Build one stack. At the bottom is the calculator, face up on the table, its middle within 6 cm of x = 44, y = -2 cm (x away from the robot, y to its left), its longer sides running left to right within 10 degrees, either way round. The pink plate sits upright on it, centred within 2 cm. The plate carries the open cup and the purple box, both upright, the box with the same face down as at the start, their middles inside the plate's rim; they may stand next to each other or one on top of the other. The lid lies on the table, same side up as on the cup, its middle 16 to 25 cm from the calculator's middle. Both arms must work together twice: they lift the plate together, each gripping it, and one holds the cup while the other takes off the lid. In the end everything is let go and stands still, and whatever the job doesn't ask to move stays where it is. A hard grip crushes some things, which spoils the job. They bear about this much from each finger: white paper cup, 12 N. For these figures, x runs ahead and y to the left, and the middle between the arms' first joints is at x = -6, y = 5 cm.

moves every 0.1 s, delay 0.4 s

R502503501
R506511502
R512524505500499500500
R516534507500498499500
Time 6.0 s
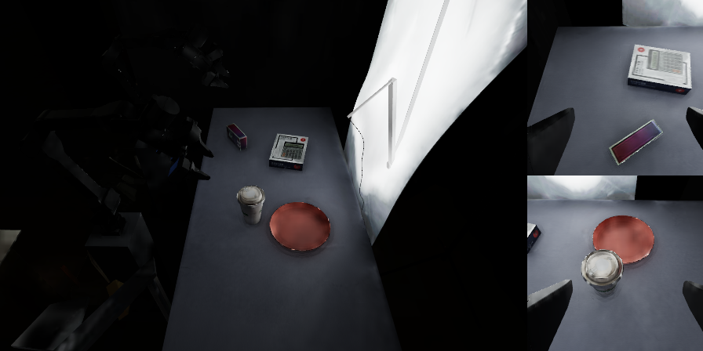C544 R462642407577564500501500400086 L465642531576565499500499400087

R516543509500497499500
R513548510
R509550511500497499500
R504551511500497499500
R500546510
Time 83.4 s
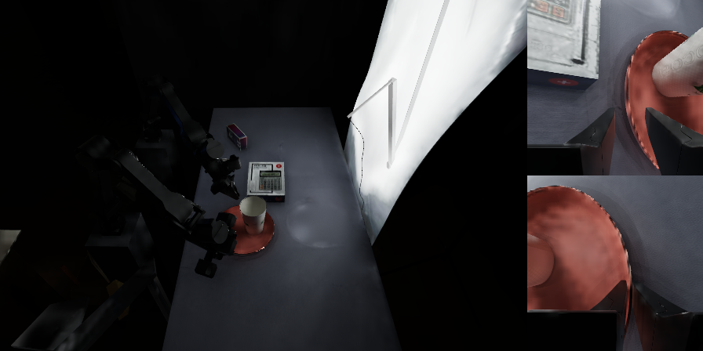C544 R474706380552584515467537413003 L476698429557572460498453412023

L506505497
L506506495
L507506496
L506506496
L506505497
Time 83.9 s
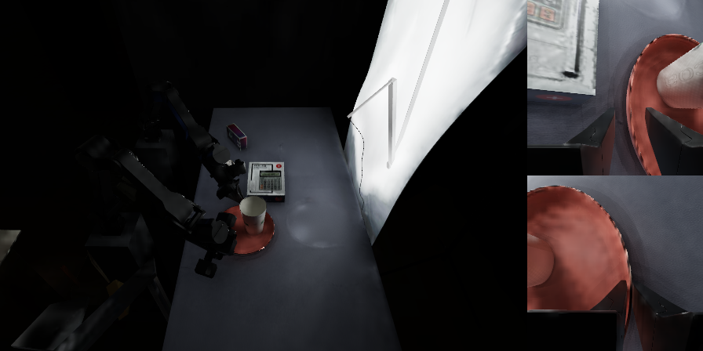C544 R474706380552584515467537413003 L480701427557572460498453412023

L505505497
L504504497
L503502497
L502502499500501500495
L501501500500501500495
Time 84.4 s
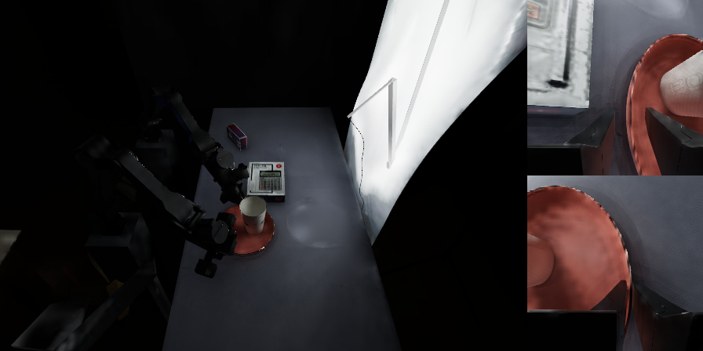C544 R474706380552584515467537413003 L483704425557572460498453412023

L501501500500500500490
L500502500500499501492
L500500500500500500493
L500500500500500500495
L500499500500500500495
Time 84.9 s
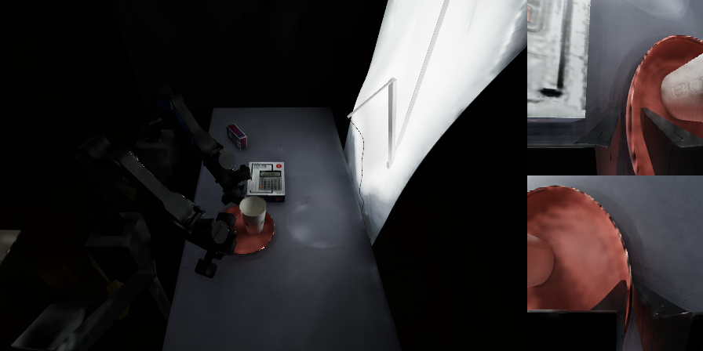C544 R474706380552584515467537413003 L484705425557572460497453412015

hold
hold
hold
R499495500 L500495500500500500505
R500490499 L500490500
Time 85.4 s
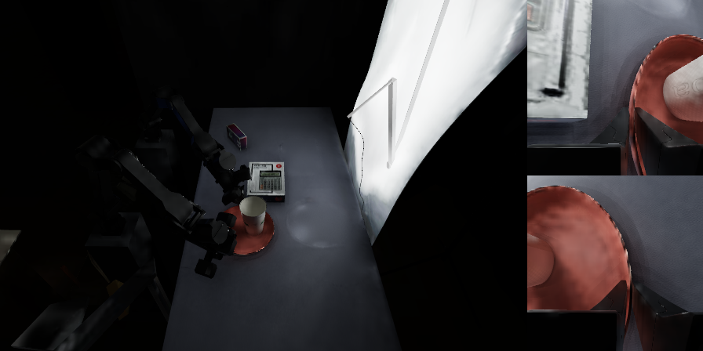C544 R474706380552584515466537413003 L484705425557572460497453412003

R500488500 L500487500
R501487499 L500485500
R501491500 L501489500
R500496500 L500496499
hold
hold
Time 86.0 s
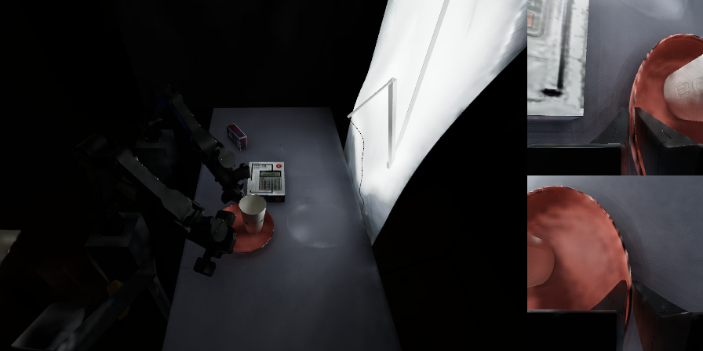C544 R473704380552584515466537413003 L484703425556573461498454411003

hold
L501498501
L500499500
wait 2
R501492502 L501491502
R501483504 L502482505
R502478505 L502478506
R501479505 L501478505
R502488509 L503487508
R504496512 L504495512
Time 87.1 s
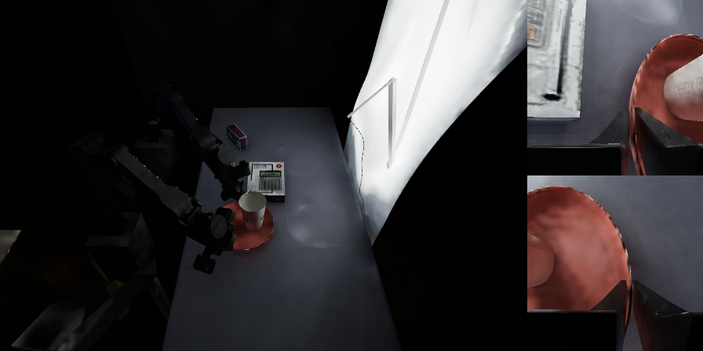C544 R473700381552584515467537413003 L484699425557572461498454411003

R505501514 L504501514
R505500514 L504502514
R504500514 L504501513
R505500514 L505500514
R505500514 L505501514
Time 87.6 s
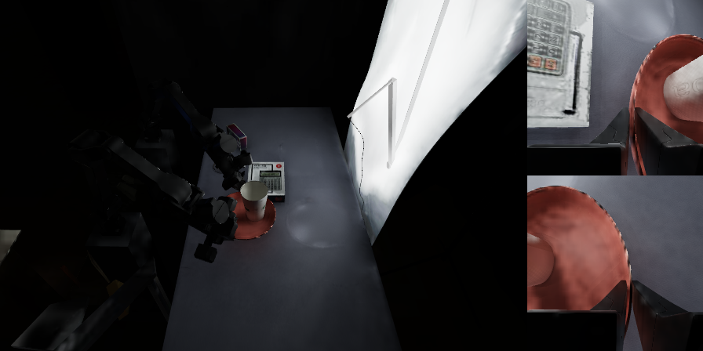C544 R475693385552584515467537413003 L485692430557572461498453412003

R504500511 L504501510
R504500511 L503501511
R504500512 L503501512
R505501514 L504501513
R505501514 L505501514
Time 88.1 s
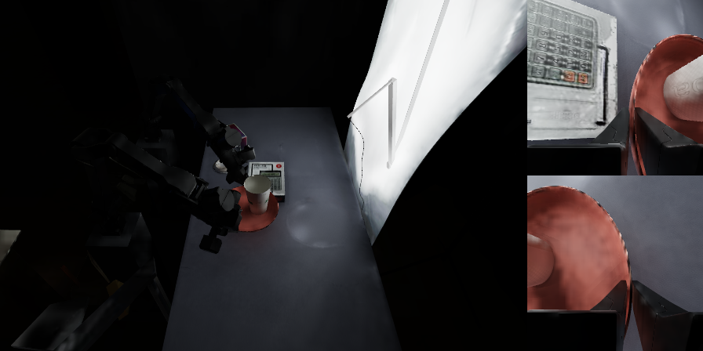C544 R477693392552584515467536413003 L488693437557572460498453412003

R506500514 L504500513
R506499514 L505501514
R505499514 L504501513
R504499510 L503500510
R504500510 L503500510
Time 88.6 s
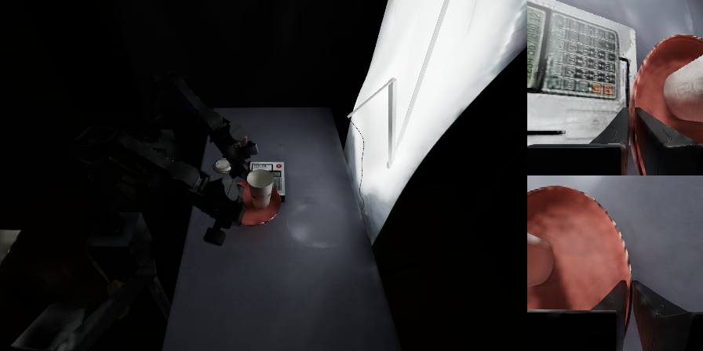C544 R480693398552584515467536413003 L490693443557572461498453412003

R505501512 L504501512
R505500514 L505501514
R505499515 L505500513
R505499515 L504501514
R506500514 L504500514
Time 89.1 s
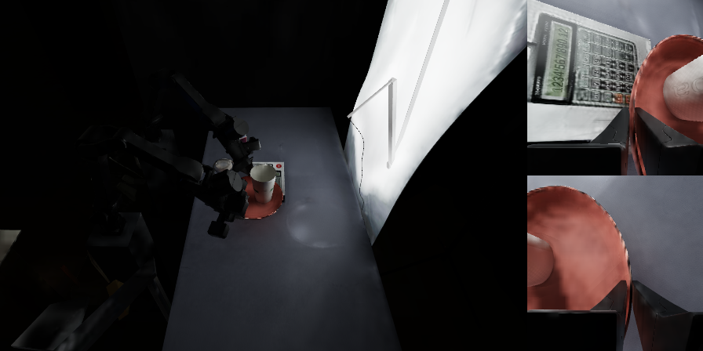C544 R482693404552584515467536413003 L492693449557572460498453412003

R505500514 L505500514
R504500510 L504500510501500499500
R504500511 L503502510
R505500512501500500500 L503502511
R505501515 L505500514
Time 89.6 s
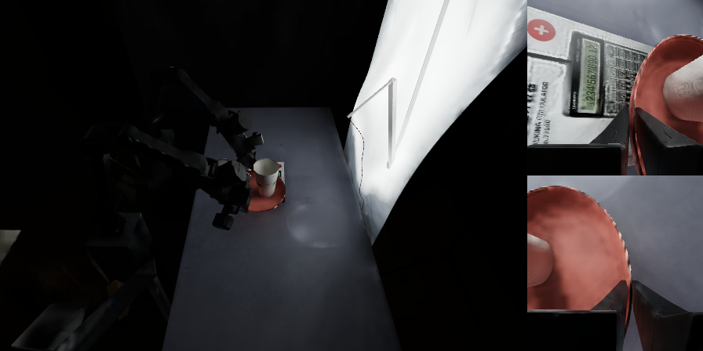C544 R484693412552584515467536413003 L495693456557572460498453412003

R505500514 L505500514
R505499514 L504501513
R504500514 L504500513
R505500514 L504501514
R504500512 L504500511
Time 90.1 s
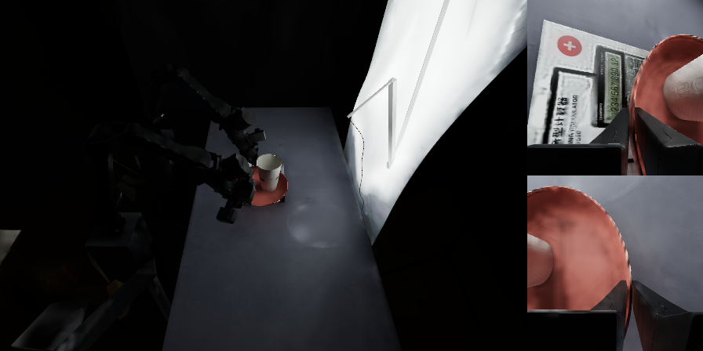C544 R487694418552584515467537413003 L497693462557572461498453412003

R504500511 L503501510
R505500513 L504500512
R505500515 L505500514
R506499515 L504501514
R505500514 L504500513
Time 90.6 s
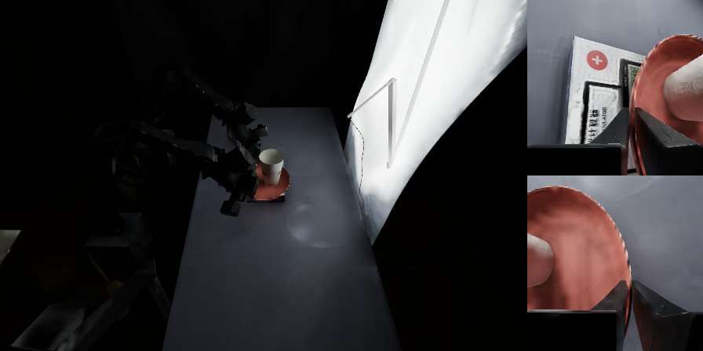C544 R489694424552584515467536413003 L499693469557572461498453412003

R505500514 L504501513
R504501514 L504501514
R503501510 L503501510
R503505508 L502505507
R503509507 L503509507
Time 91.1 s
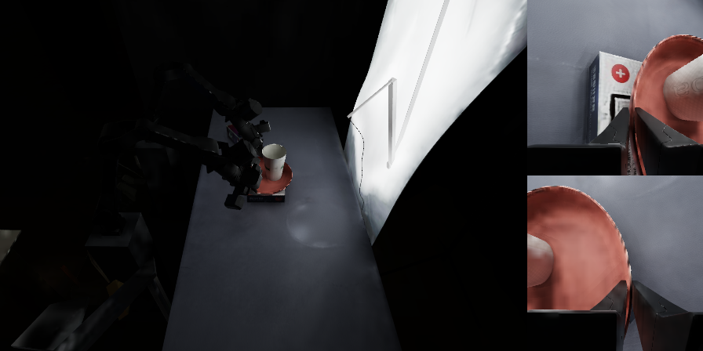C544 R491693431552584515467536413003 L502693476557572461498453412003

R502509504 L501510504
R501507502 L500507500
R500504500501500501522 L500504498500501500521
R500502500501500501522 L499502499501501500521
R500500500500500500513 L499502500501500500513
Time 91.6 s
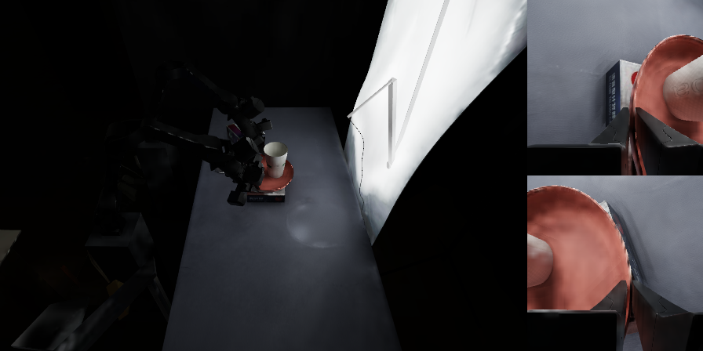C544 R493696436552584515467536413003 L503694480557572460498453412003

L499502500
L499503501
L499503500
L499503500
hold
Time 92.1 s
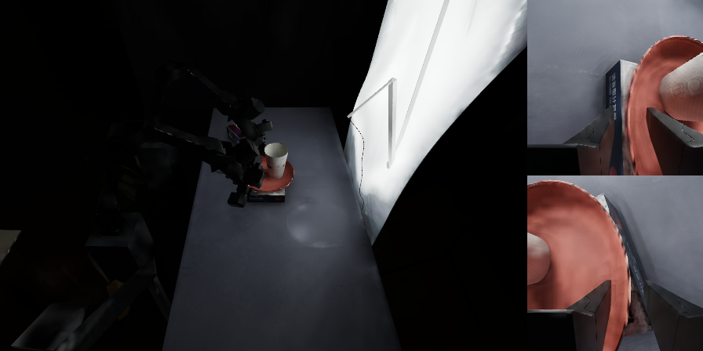C544 R493697436551585516467537413024 L504695480558571460497453412025

R494490498 L493493505
R487480496 L485485510
R488482492 L488485507
R492491489 L495492503
R493494488 L498497501
R493493489 L498497501
R494492489 L498496501
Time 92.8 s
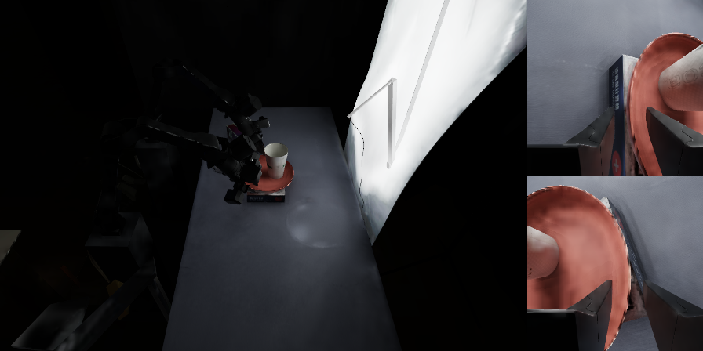C544 R491693435552584516467537413024 L501693482558572461498453412024

R494493489 L498496501
R494493489 L498496502
R493493488 L498496501499500500511
R493493489 L498496501500500500511
R494493489 L497497501500501500506
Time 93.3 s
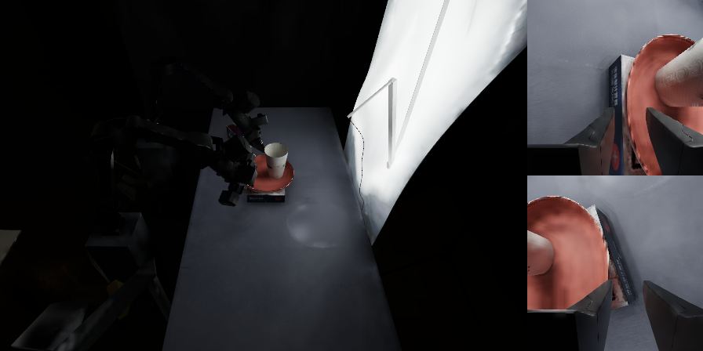C544 R487688429552584515466537413024 L499690483558572461498453412024

R494493489 L498496502
R493494489 L498495502
R494493489 L499495501
R495493490 L498497501
R496496494 L499497500
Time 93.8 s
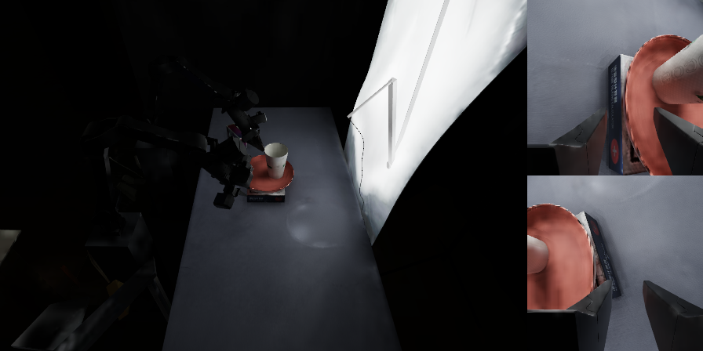C544 R484685423552584516466537413024 L498688484557572460498453412036

R497496495 L499497500500500500522
R496496494 L499498500500500500522
R496495493 L499496501500500500511
R496496494 L499496501
R497496495 L499497501
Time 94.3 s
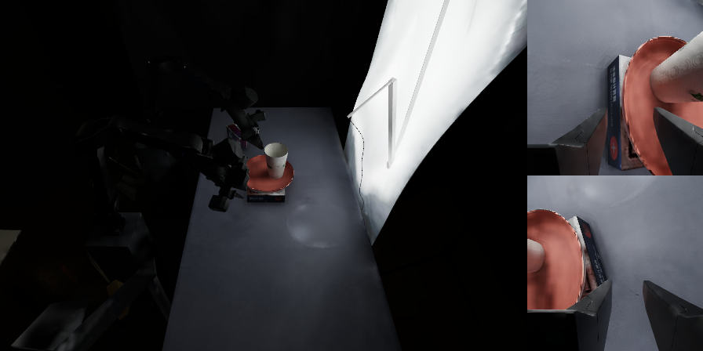C544 R482682418552584516466537413024 L497687484557572460498453412041

R497496496 L500497500
R497497495 L500498500
R498497496 L500498500
R498498496 L499498500
R498498497 L499497501
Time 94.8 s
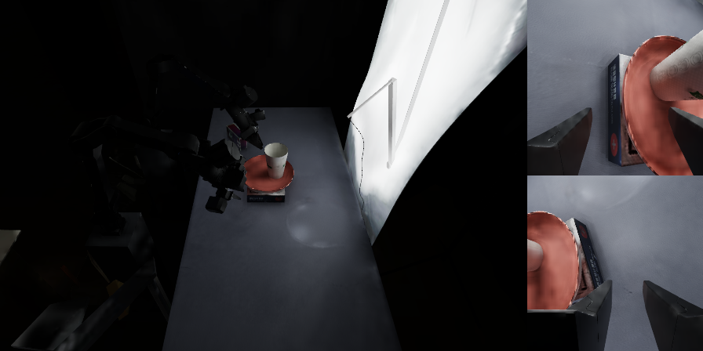C544 R480680415552584516466537413024 L496686485557572460498453412059

R498497497 L500498501
R498497497 L499499500
R498498498
R498498497
R498498497 L499499500
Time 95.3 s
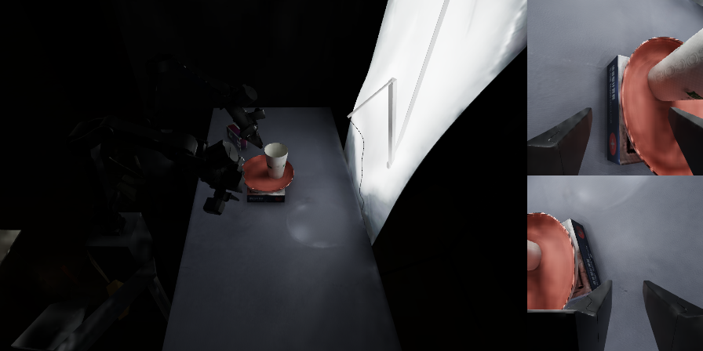C544 R479679413552584516466537413024 L496685485557572460498453412059

R498498497 L499498500
R498497496 L499498501
R498497496
R499498499
hold
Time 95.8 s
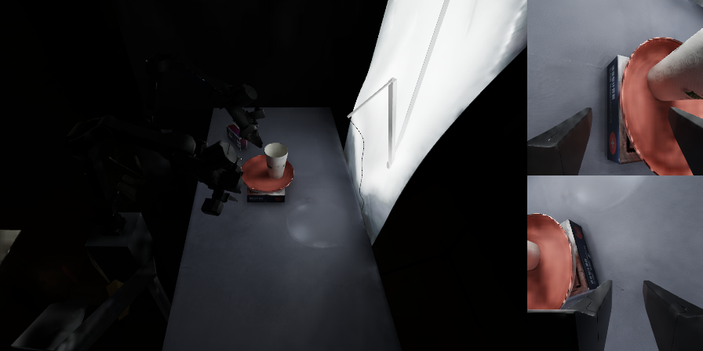C544 R478677412552584516466537413024 L496684485557572460498453412059

hold
hold
hold
L499501501
L499501505502501500500
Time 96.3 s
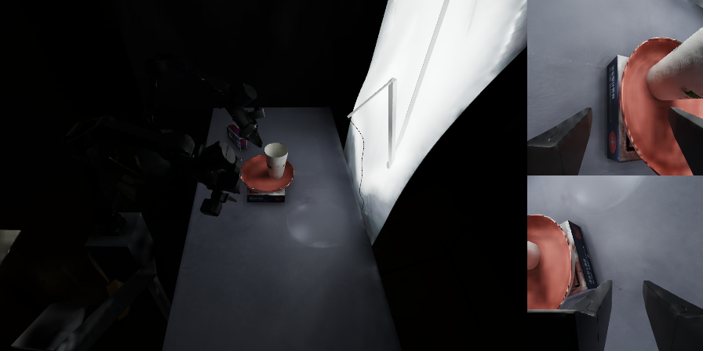C544 R477677411552584516467537413024 L496684485557572460498453412059

L498502509504503500500
L497502513506505499500
L497503518508506499500
L495505522509508499500
L492505524510510500500
L491505527511511500500
L489505529511512500500
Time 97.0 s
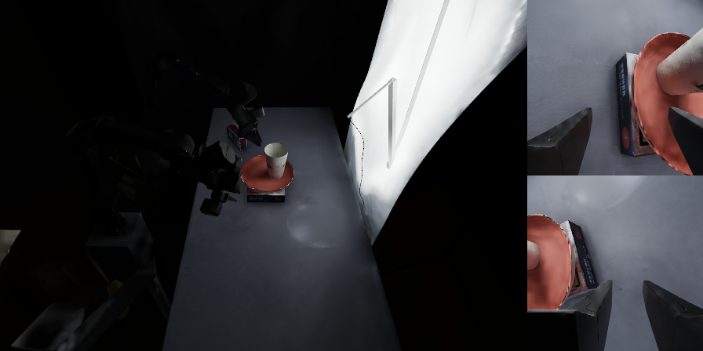C544 R477677411552584516467537413024 L495685489555574462493458409059

L487505530511513500500
L485505531511513501500
L484504531511514501500
L483504530511516500500
L480504530510517500500
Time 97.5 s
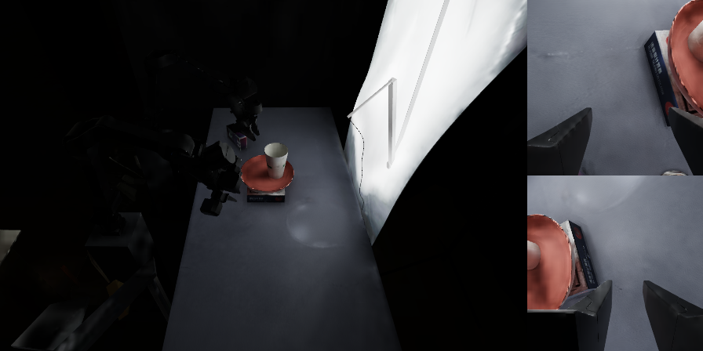C544 R477677411552584516467537413024 L490687502549580465475474407059

L480503529509516501500
L479502527508516501500
L479500524507516500500
L478501522506516500500
L479500520505515500500
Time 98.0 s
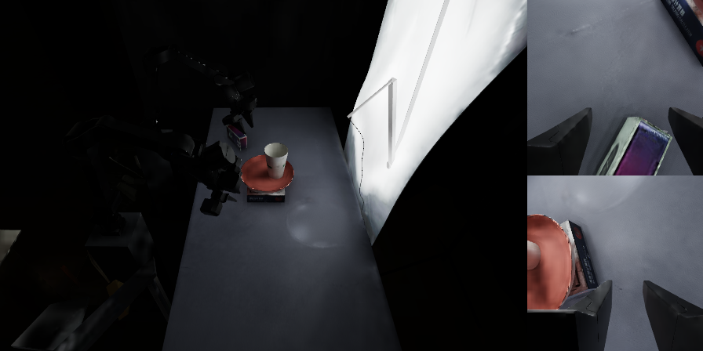C544 R477677411552584516467537413024 L481689518539586468451490414059

L480499518504514500500
L481499516503513500500
L482499514502512500500
L484499512501511499500
L487499509501509499500
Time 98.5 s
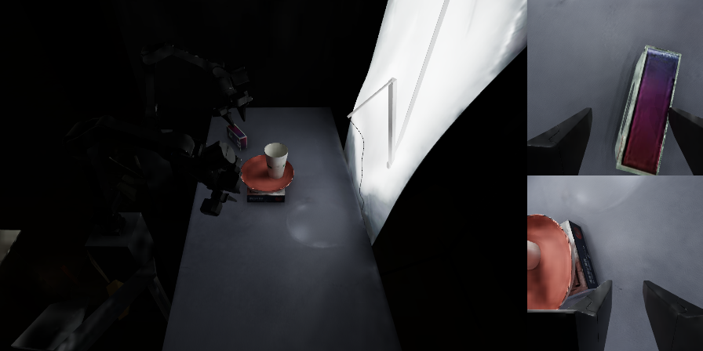C544 R477677411552584516467537413024 L471689529529590467429497429059

L489499507501507499500
L493499505501505500500
L495499502500503500500
hold
hold
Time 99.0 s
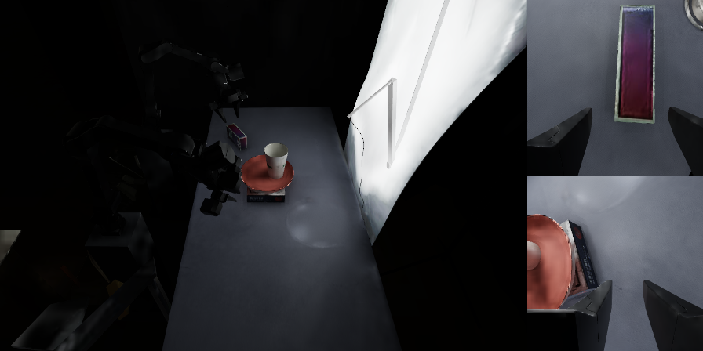C544 R477677411552584516467537413024 L463688535524590464417500444059

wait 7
L503507497
L508523490
L511535484
L508531486
L504515493
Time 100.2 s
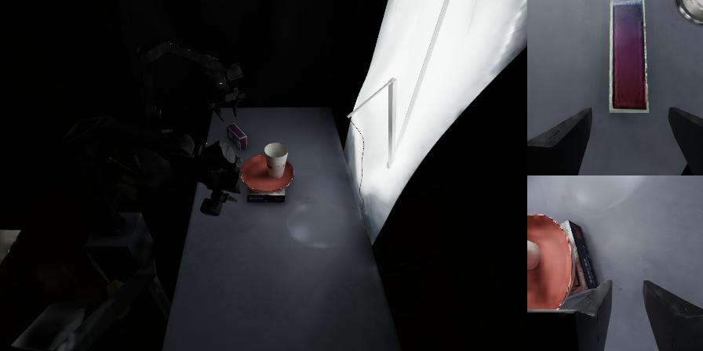C544 R477677411552584516467537413024 L461688536523590463415500447059

L501504499
hold
hold
hold
hold
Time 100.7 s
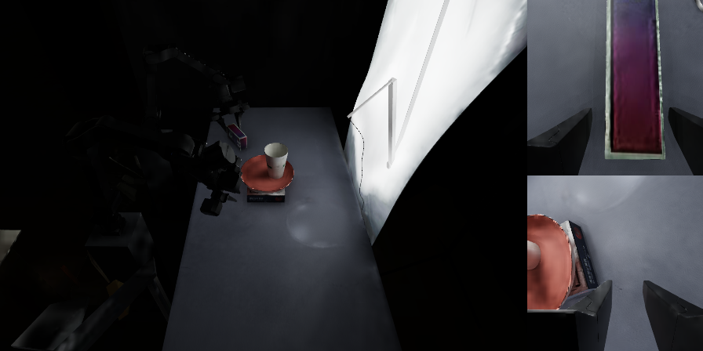C544 R477677411552584516467537413024 L465699531523590463415500447059

L500500499500500500495
L500500500500500500495
L500500500500500500494
L500500500500500500494
L500500500500500500495
L500500500500500500494
L500500500499500500494
L500500500500500500494
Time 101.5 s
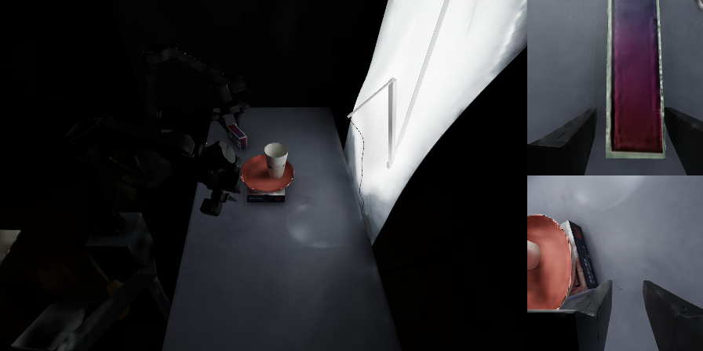C544 R477676411552584516467537413024 L465699531523590463415500447047

L500500500500500500494
L500500500500500500494
L500500500500500500494
L500499500500500500494
L500500500500500500495
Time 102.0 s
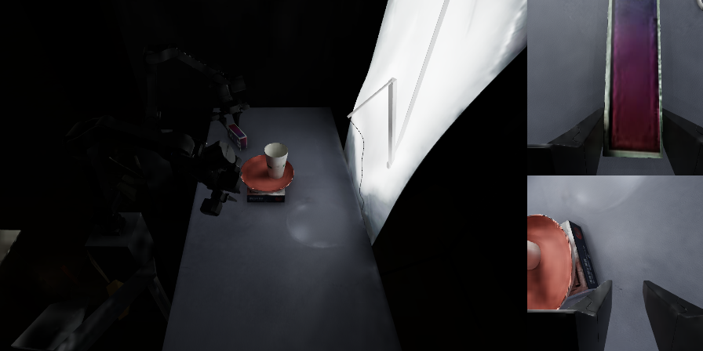C544 R477676411552584516467537413024 L465699531523590463415500447036

L500500500500500500494
L500500500500500500495
L500500500500500500495
L499494500500500500507
L500488500
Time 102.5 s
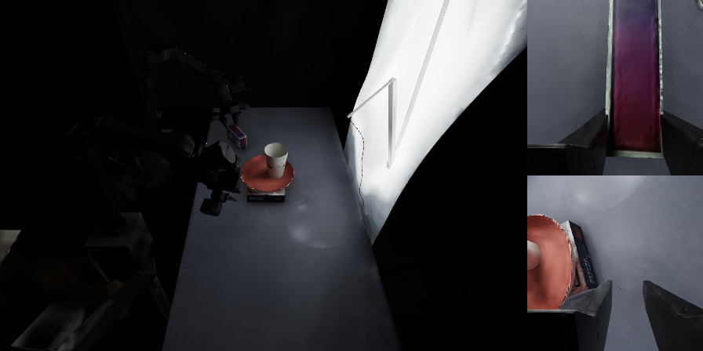C544 R477676411552584516467537413024 L465699531523590463415500447031

L499471493
L499457487
L499452476
L497457470
L499474480
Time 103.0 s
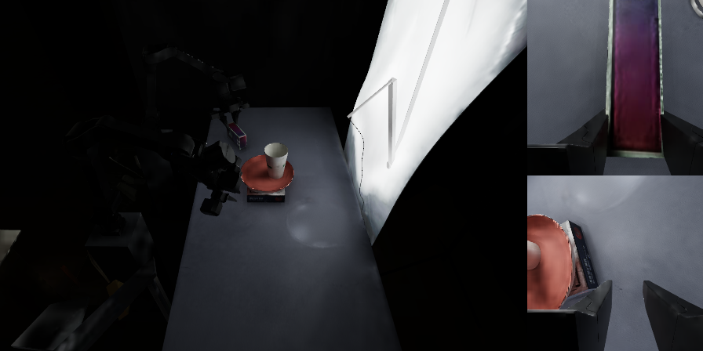C544 R477676411552584516467537413024 L464696531523590463415500447030

L499491494
hold
hold
hold
hold
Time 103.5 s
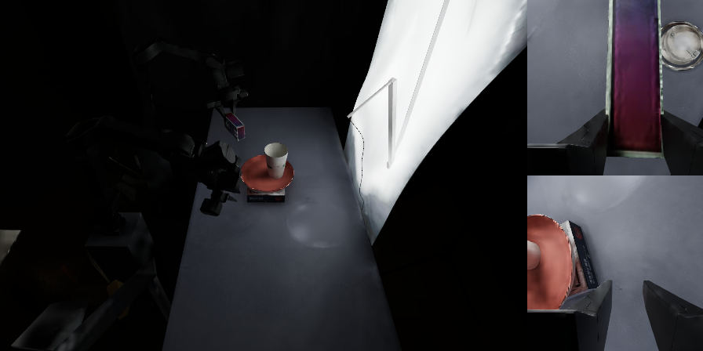C544 R477676411552584516467537413024 L464678521523590463415500447030

L503500496
L509499485
L516498469500499501500
L522496454501498501500
L523496439501497501500
L521496427
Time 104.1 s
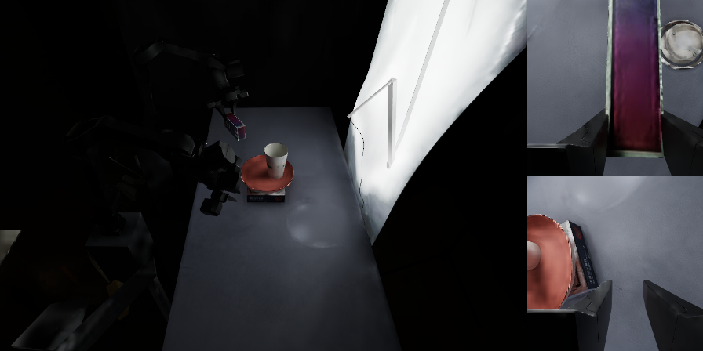C544 R477676411552584516467537413024 L465678520523590464415500447030

L516496419499497500500
L508497416498497500500
L501498418498497499500
L495499428498497499500
L493499444498498499500
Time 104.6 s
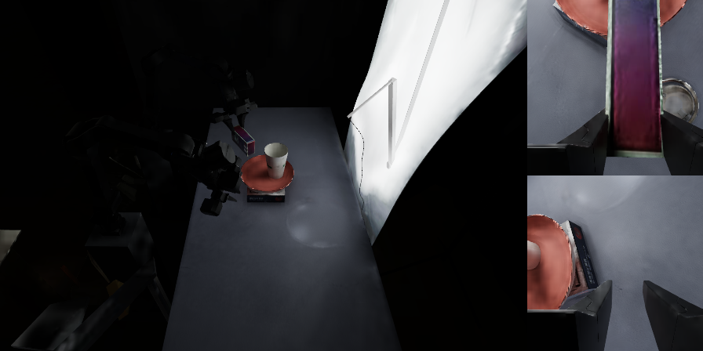C544 R477676411552584516467537413024 L474677492522591466417500444030

L494499467
L498499487
L501499498
hold
hold
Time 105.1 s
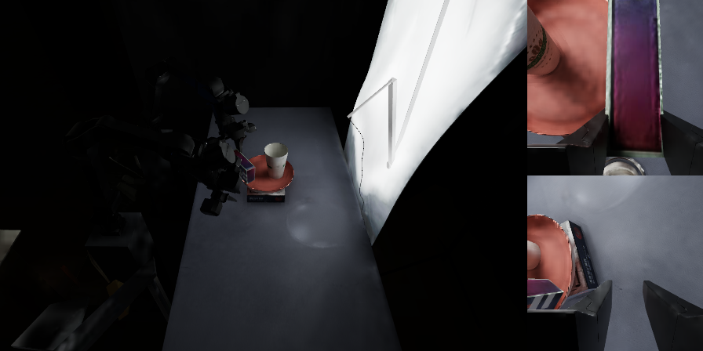C544 R477676411552584516467537413024 L473677457524591465419499441030

hold
hold
hold
hold
hold
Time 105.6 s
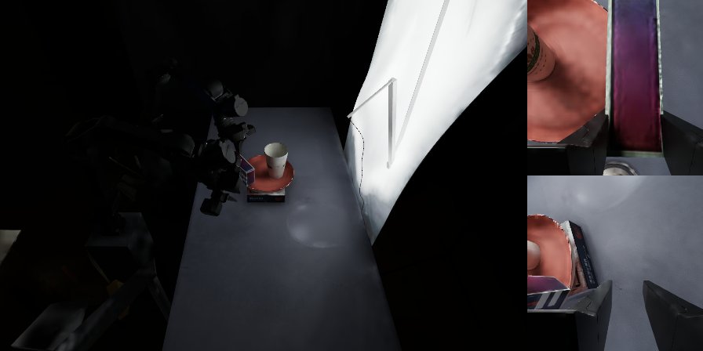C544 R477676411552584516467537413024 L474677456525591465419499441030

L506500501
L511502502
L515502503
L515503503
L514503502
L514502501
L514501502
L511502502
L509505502
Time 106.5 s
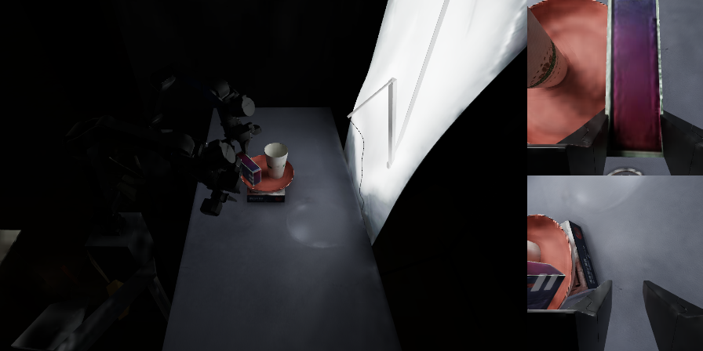C544 R477676411552584516467537413024 L479678457525590465420499441030

L508510503
L509512504
L509512504
L509512504
L509511503
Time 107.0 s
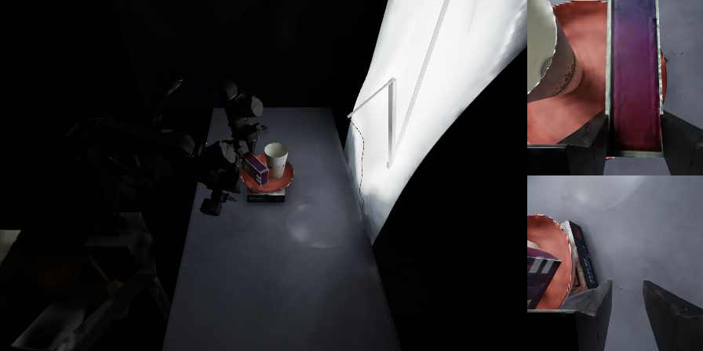C544 R477676411552584516467537413024 L485680458525591465420499440030

L508510503
L506509503
L504508502
L501506501500500500516
L500502500500500499516
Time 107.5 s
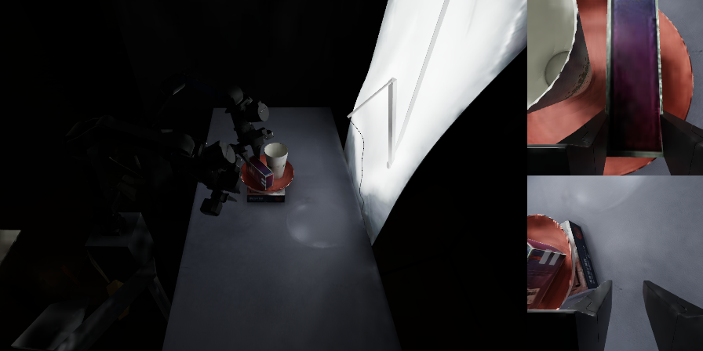C544 R477676411552584516467537413024 L490686460524591465420499441030

L500500500500500500508
hold
hold
hold
hold
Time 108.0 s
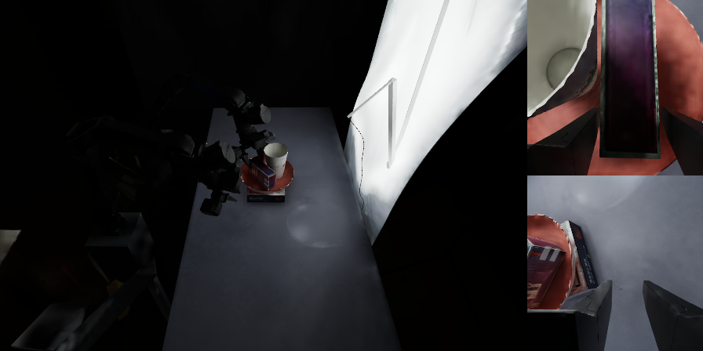C544 R477676411552584516467537413024 L491689460525590465420499441047

L494483508
L488465515
L482458522
L481459525
L488478515
L496493505
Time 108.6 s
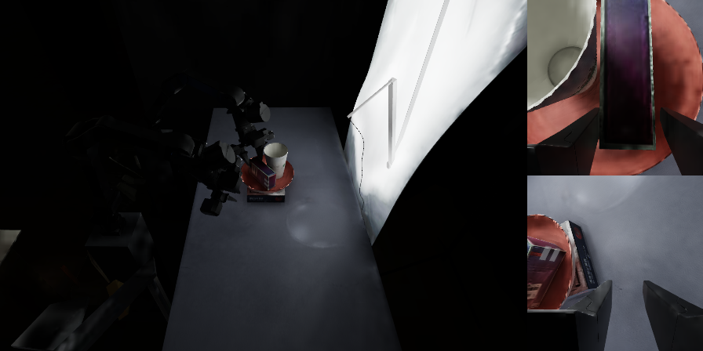C544 R477676411552584516467537413024 L490685462524591465420499441046

hold
hold
hold
hold
hold
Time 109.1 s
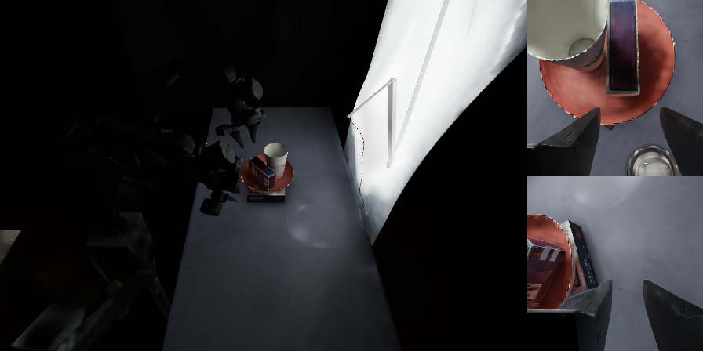C544 R477676411552584516467537413024 L484672469525590465419499441046

hold
hold
hold
hold
hold
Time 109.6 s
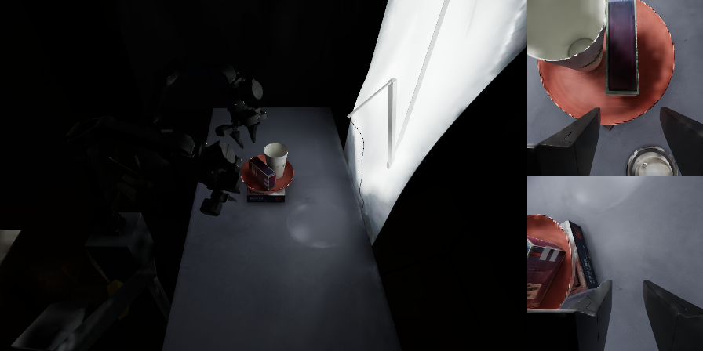C544 R477676411552584516467537413024 L484672469525590465419499441046

hold
hold
hold
hold
hold
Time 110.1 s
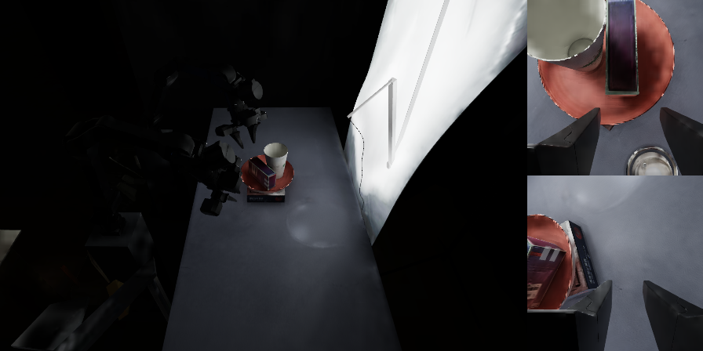C544 R477676411552584516467537413024 L484672469525590465419499441046

hold
hold
hold
hold
hold
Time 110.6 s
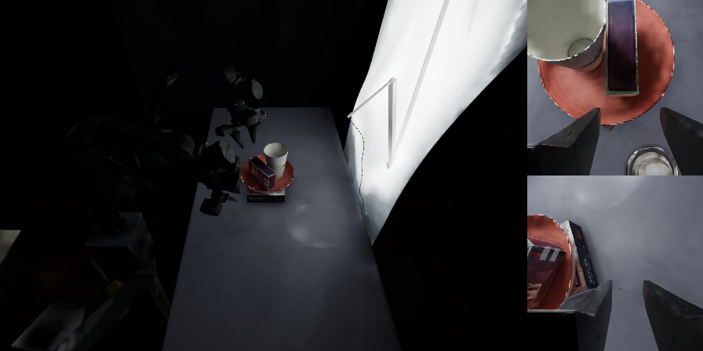C544 R477676411552584516467537413024 L484672469525590465419499441046

done
